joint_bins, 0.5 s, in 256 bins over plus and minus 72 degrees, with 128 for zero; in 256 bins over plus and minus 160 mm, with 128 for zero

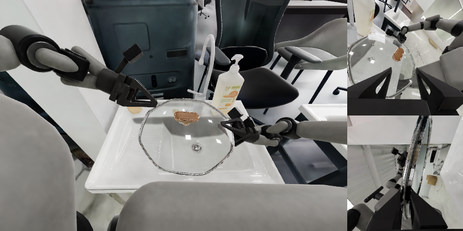R joints -51 64 -81 -94 103 39 -89, 347 -96 164, -3 91 42, 2 42 -91, 11. L joints -72 93 -66 -127 78 31 -66, 336 120 269, -12 -89 -43, -80 -17 57, 58. Torso joints 560. Base. Camera 65 58 500, 69 2 -72, 2 -100 0

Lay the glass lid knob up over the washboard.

128 128 128 128 128 128 128 0 118 112 137 121 113 138 139 169 128 128 128 128
